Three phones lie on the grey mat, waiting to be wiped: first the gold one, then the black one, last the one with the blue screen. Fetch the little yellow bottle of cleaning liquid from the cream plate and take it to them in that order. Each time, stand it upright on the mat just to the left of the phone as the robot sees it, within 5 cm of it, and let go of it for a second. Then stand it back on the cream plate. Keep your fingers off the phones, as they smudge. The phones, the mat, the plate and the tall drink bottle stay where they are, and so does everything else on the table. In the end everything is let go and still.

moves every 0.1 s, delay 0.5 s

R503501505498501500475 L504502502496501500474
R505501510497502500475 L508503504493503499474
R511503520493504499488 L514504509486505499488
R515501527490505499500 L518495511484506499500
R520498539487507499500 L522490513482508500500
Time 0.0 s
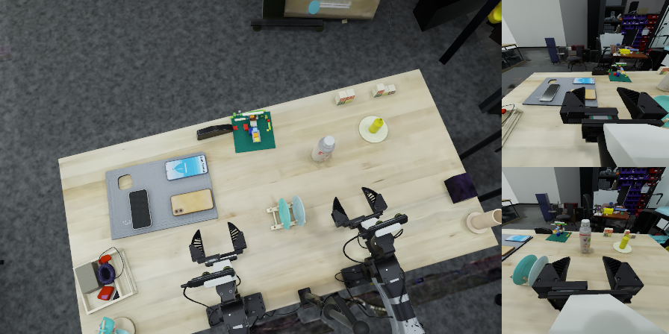C573 R587829329467512594594497533093 L471823299476503597597501524093

R522489548488507500500 L521491514481507500500
R528488560485510499500 L521492516480507500500
R533490568483511499500 L522491517480508499500
R537488575483513498500 L522491518481508498500
R541489577482514497500 L524490519482508498500
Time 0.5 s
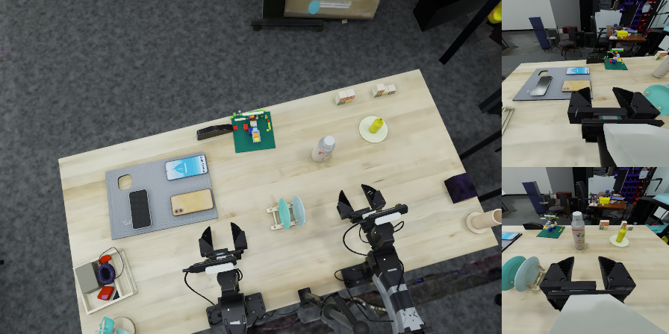C573 R592834336474524593596499527069 L477830301484525596599502516068

R542486578483515497500 L526491520483508497500
R546485578484516496500 L526491520483508496500
R544487573487515496500 L522490518488506496500
R542489568489515496500 L519487516492505495500
R533494556495511496500 L514485512498503496500
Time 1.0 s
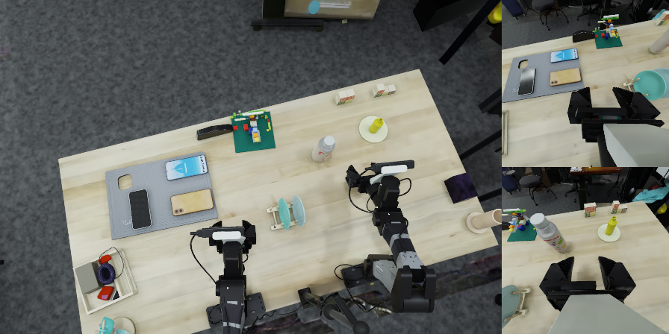C573 R604838360488555582599504511069 L487835305496559580600505502068

R526497548501507497500 L510486510502502496500
R518498528502504498500 L507486508503501497500
R512497515502503499500 L506487507503501497500
R509493508502502499500 L505487507503500498500
R507491508503502499500 L505487507503500498500
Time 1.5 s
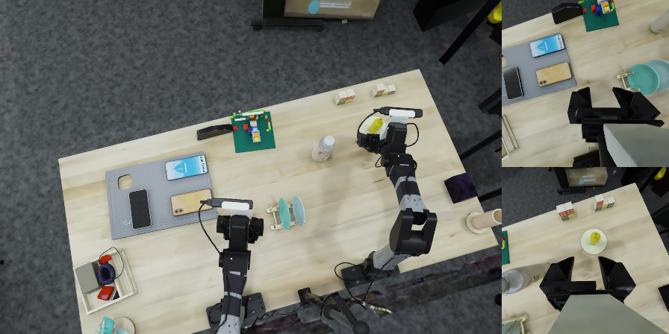C573 R619839390504577563600501493069 L494837310503579561600502492068

R507491508503502499500 L504489506503500498500
R507491508502502499500 L502494503
R507493507502502499500 L501498501
R505497504
R502502500
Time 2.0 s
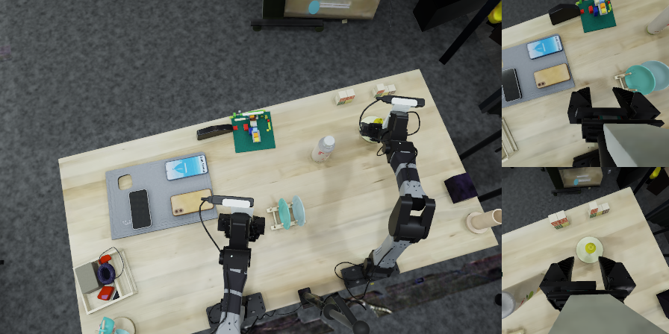C573 R622841395505577563600500491069 L495836310505579561600501491068

R500502500
hold
hold
hold
R502510505
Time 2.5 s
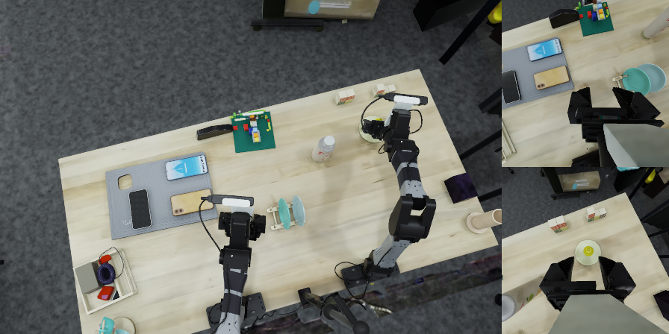C573 R624839397507576565599499490069 L496834311506578562600500491068

R505519510
R506533515
R507540517
R504534514
R502525511
R500509508
R499499506
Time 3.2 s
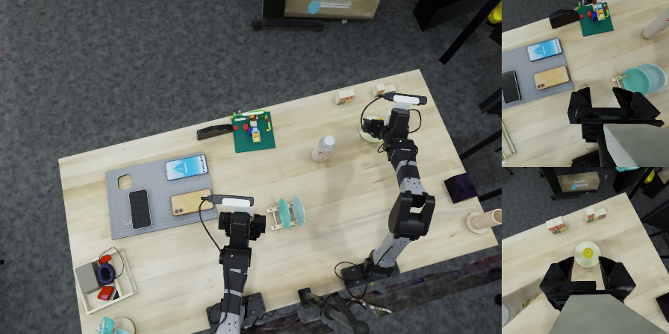C573 R625842400508575565599499489069 L496834311506578563600500491068

R499495504
R499495504
R499496503
R499497502
R499498501
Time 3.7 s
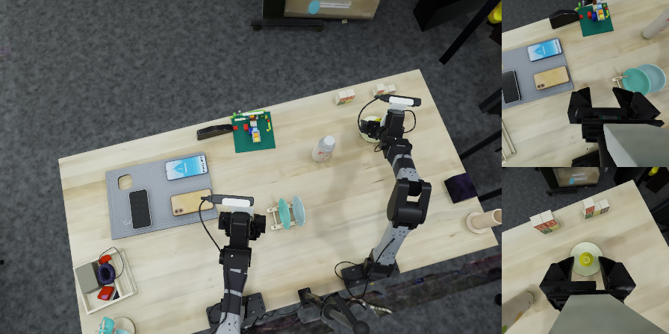C573 R627856403508577563599499488069 L496834311506578563600500491068

hold
hold
R499499500500499500460
R500499500500499500460
R500499500500500500469
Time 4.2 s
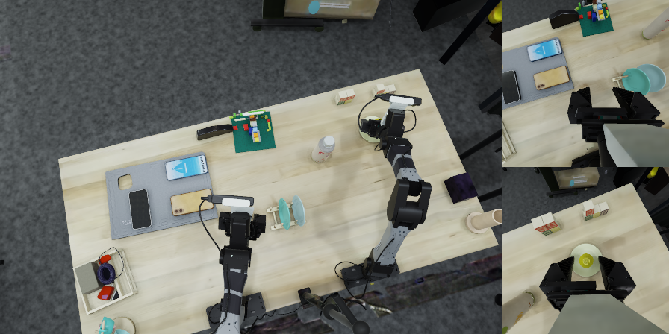C573 R627855404508576564599499488069 L496834311506578563600500491068

R500499500500500500481
R500499500500500500482
R500499500500500500482
R499481505502500500490
R499463511504500499490
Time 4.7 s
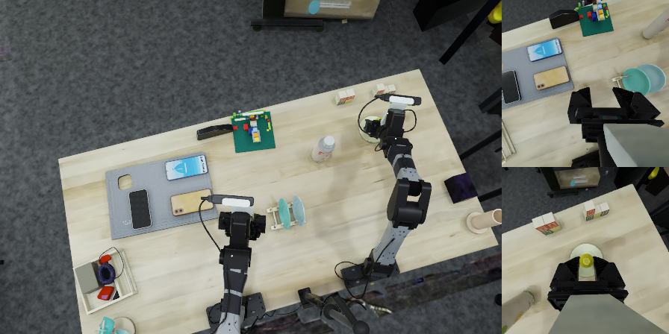C573 R627855404508576564599499489036 L496834311506578563600500491068

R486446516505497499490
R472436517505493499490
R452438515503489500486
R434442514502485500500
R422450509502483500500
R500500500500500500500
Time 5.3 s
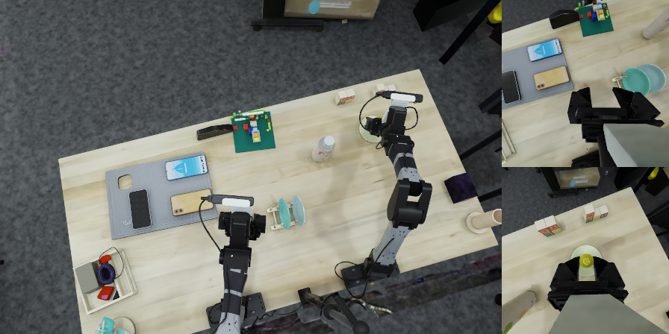C573 R627850406508576564599499489033 L496834311506578563600500491068

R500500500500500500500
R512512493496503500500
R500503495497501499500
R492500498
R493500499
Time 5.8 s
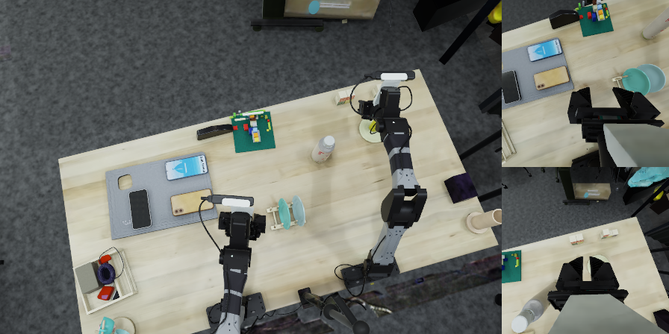C573 R608824413498572569600499504017 L496834311506578563600500491068

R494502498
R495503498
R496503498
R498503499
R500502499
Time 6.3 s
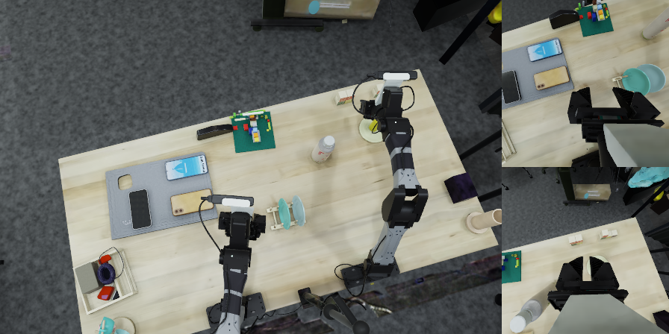C573 R611825412499573568600500502017 L496834311506578563600500491068

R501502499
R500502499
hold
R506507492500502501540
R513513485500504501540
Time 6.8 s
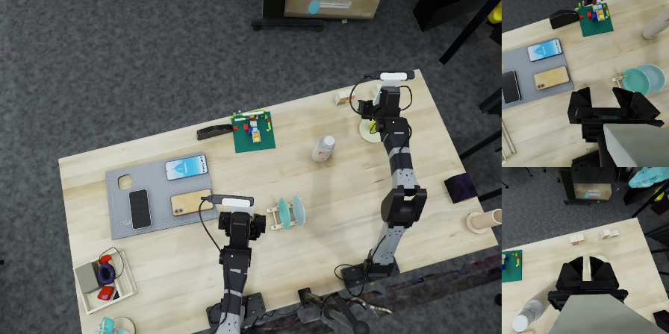C573 R610825412499573568600499503017 L496834311506578563600500491068

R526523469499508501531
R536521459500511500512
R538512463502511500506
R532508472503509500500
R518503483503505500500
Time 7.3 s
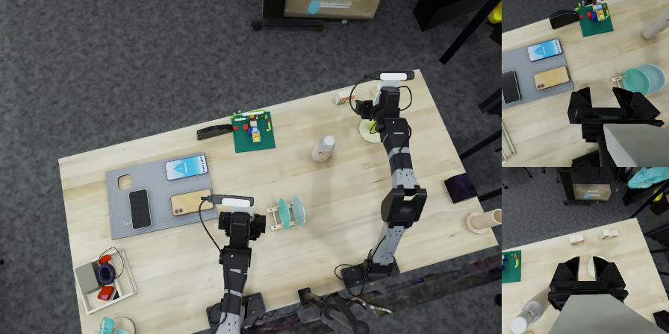C573 R610827412499574568600499503047 L496834311506578563600500491068

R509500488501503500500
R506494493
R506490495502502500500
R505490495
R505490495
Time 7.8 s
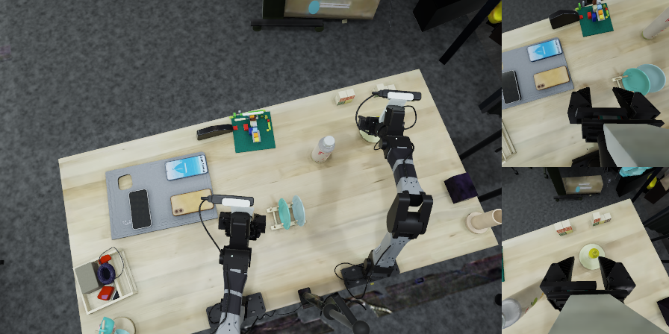C573 R620839401506575566600498493068 L496834311506578563600500491068

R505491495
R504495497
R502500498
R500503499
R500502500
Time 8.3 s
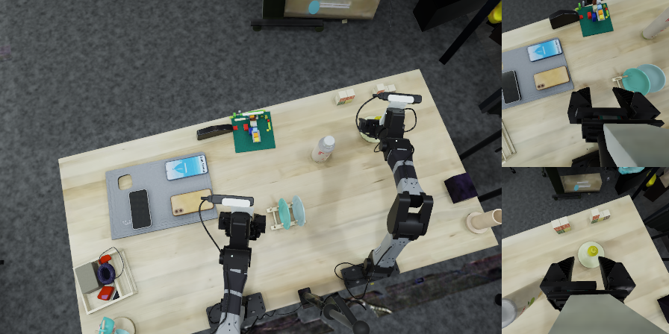C573 R620840399507575566600498492068 L496834311506578563600500491068

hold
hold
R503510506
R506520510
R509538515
